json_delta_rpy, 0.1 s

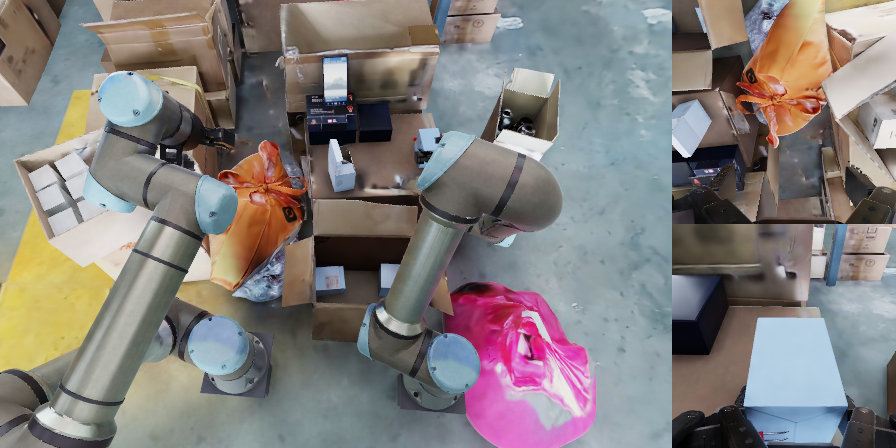R 677 -261 395, 78 11 -61, 14 -99 0, 66. L 374 307 732, 49 0 -87, 0 100 -1, 88. Camera -178 -3 1403, 49 2 -87, 7 -100 1

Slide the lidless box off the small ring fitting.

{"right": {"grip": 0.73}}
